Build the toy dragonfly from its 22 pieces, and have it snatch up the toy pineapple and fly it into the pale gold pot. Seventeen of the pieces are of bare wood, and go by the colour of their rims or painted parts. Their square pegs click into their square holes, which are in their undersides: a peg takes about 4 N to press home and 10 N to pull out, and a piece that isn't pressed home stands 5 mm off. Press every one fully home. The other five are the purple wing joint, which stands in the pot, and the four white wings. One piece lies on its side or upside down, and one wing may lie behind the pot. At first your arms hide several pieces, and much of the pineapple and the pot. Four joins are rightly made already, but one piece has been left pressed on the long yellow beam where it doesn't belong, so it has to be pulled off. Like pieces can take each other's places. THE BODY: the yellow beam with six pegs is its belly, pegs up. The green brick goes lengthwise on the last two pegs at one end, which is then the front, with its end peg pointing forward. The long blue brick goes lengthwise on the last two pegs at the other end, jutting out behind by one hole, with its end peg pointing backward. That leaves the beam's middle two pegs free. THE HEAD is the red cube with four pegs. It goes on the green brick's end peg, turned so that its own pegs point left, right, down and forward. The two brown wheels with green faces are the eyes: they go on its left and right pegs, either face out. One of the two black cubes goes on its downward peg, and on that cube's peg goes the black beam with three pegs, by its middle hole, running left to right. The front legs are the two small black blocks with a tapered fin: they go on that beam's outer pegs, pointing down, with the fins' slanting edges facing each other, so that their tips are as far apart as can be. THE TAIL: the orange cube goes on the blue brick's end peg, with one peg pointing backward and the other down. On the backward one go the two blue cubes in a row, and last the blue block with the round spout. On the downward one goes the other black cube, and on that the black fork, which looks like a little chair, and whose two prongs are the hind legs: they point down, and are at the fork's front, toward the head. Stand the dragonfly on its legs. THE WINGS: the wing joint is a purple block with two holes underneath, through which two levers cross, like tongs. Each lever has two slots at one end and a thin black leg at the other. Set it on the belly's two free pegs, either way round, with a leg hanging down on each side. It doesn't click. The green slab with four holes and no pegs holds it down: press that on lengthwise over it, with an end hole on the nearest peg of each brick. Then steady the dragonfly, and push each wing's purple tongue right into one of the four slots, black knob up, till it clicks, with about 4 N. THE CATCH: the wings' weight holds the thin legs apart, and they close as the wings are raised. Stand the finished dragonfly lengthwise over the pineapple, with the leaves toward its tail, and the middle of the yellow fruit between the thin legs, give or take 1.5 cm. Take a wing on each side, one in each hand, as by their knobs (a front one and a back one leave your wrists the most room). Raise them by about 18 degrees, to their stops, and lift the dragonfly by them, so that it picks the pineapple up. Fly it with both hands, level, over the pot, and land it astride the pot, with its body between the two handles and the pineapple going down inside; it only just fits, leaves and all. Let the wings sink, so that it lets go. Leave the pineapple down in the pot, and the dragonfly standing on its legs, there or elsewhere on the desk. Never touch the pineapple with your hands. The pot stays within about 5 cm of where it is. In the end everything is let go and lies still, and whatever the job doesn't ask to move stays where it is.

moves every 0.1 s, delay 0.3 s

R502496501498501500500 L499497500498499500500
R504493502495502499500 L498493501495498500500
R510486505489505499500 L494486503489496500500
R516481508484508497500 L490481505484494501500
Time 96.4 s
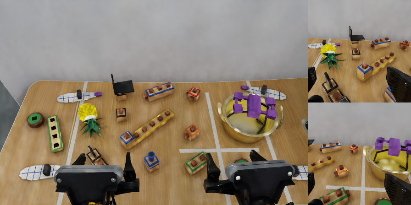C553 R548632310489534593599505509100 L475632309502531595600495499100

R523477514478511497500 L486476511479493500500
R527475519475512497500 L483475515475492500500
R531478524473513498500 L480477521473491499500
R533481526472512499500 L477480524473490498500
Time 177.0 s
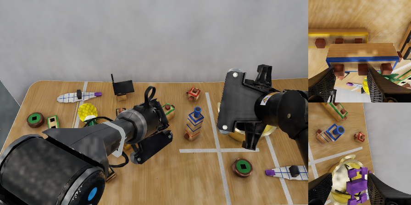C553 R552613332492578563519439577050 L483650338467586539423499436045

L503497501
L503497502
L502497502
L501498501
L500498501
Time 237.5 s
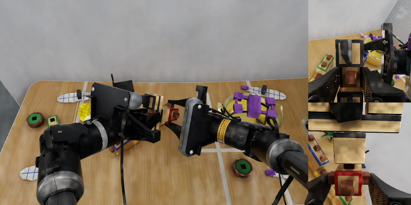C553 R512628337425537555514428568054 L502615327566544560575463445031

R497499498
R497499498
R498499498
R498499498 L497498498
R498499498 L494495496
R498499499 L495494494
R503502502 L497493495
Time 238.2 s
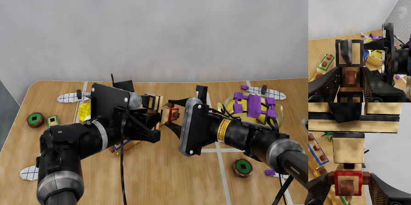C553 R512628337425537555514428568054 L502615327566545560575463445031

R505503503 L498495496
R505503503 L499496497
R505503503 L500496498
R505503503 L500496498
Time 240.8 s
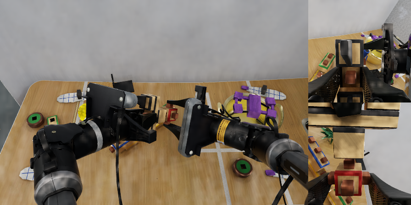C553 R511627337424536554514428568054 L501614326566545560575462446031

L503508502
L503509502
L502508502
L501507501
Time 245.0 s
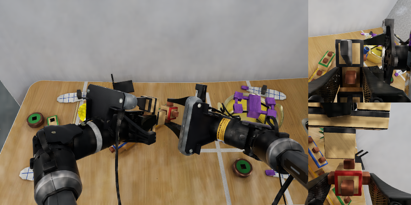C553 R511627337425536555515428568054 L500615326566546559575462446031

R499501499
hold
hold
L501501501
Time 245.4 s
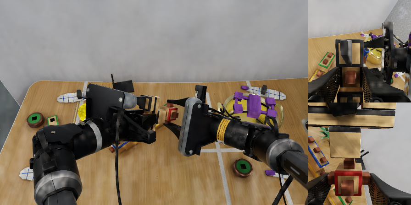C553 R511627337425537555515428568054 L500615326566545559575462446031

L501501502
L502502503
L502503504
L502504504
L501506504
L502507504
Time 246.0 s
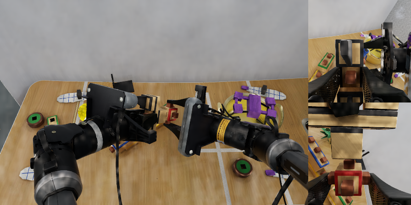C553 R511627337425537554514428568054 L501615326567545559575462445031

L502508504
L501508503
L500508502
L500507501
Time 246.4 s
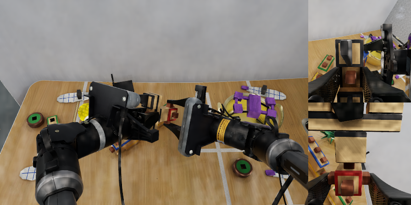C553 R511627337425537554514428568054 L502614327566544560575464444031

L500507501
L500507501
L499507501
L499505501
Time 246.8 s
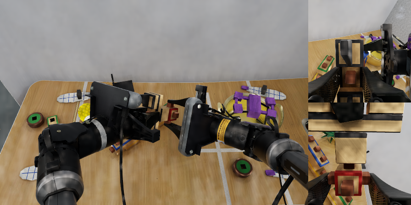C553 R512628337425537555514428568054 L502614327566544560575464444031

R498499499 L499505500
R498498499 L499504500
R498498499 L499503500
R498498499 L499503500
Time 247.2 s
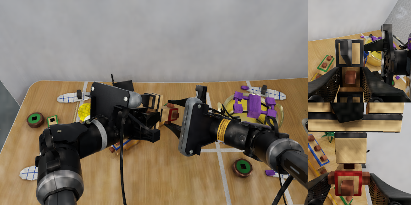C553 R512628337425538555514429569054 L502615327566544560575463445031

R498498499 L499503500
R498498498 L500502500
R498498499
R498498499
R498498499
R498498499
R498498499 L497498497
R498498499 L494496495
R498498499 L494495495
L495494495
R502499501 L498493497
R504500502 L499494498
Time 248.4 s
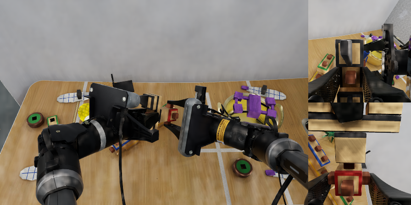C553 R511628337425538554514429569054 L501616327566545560575462446031

R506502504500503499490 L499494499
R506502504 L499494499
R506502504 L499494499
R505502504 L500494499
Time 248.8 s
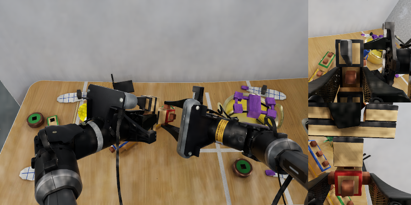C553 R510627336423536552513429569054 L500616326566545559575461446031

R505502503 L500495500
R504502503 L500496500
R503502503 L500497500
R501502501 L501497500
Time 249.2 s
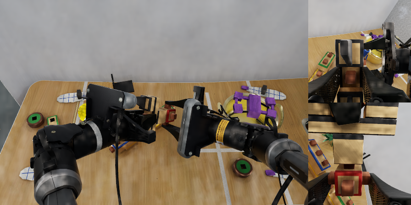C553 R510627336423536553514428568054 L500615326567545559575461446031

R500503500 L501496500
R499503499 L501496500
R499502499 L501497501
R499502499 L501497501
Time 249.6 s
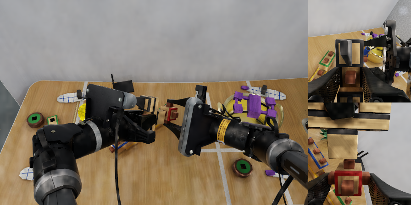C553 R511627337424535555516428568054 L500616326566546559575462446031

R499501499 L501498501
R499501499
hold
hold
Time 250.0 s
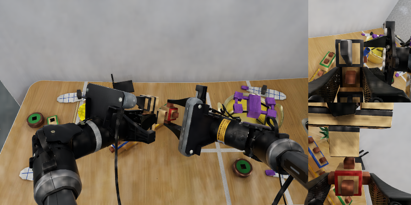C553 R511627337424536555515428568054 L500615326566546559575462446031

hold
hold
L501500500
L501500500
L502501500
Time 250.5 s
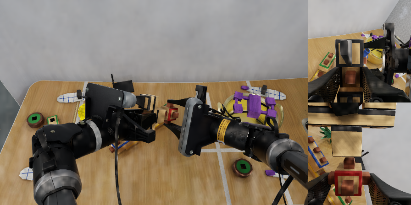C553 R511627337424536555515428568054 L500615326566545560575462446031

L503502501
L503503502
L502504503
L501505503
L501506503
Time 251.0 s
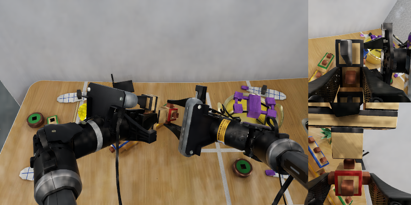C553 R511627337424536555515428568054 L501614326567545559574462445031

L501508503
L502509503
L501508502
R499499499 L500507501
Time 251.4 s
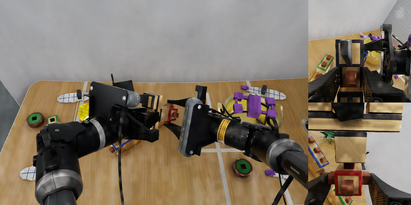C553 R511627337424536555515428568054 L502614327567545560574463444031

R498498498 L499507501
R498498498 L499507501
R498498499 L499507501
R498498499 L499506501
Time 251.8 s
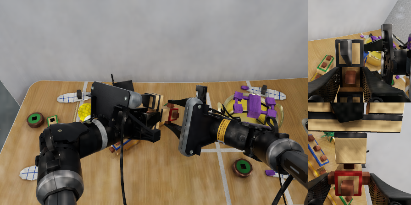C553 R512628337425537555515428568054 L502615327566545560575464444031

R498498499 L499505500
R498498498 L500504500
R498498498 L500504500
R498498499 L499503500
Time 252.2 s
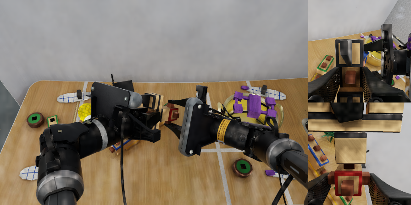C553 R512628337425537555515429568054 L502615327566544560575464445031

R498498498 L499503500
R498498498 L499503500
R498498498 L499502500
R498498498 L499502500
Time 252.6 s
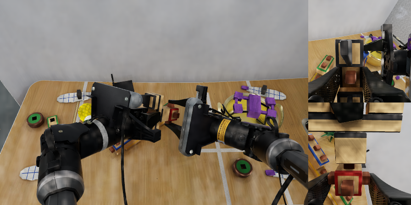C553 R512628337426537555515429568054 L503615327566544560575463445031

R498498498 L499502500
R498498498 L499502500
R498498499
R498498499
R498498499 L497499497
R498498499 L494496495
R498498499 L494495494
L495495495
L498494496
R503501502 L501494498
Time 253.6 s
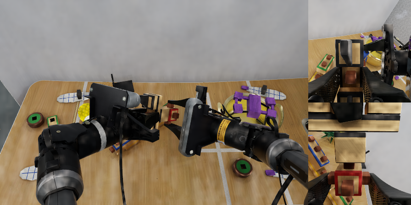C553 R512628337424537554515429569054 L501615327566545560575461446031

R503502503 L502494498502502501490
R503502503 L503494498502502501490
R503502503 L503494498502503501490
R503502503 L503495498
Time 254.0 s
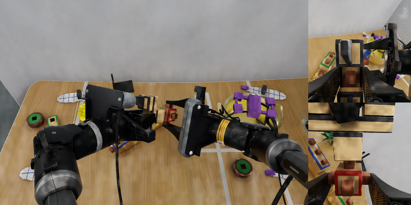C553 R511627336423536553514429569054 L500616327565545561576461448030

R503502503 L503495498
R503502503 L502496498
R503502502 L501496499
R503502502 L500497500
R503502502 L500498500
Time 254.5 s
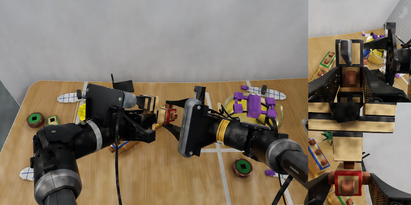C553 R511627336423536553514428568054 L500615326566546560575461446031

R503502502 L500498501
R503502502
R502502501
R501502501
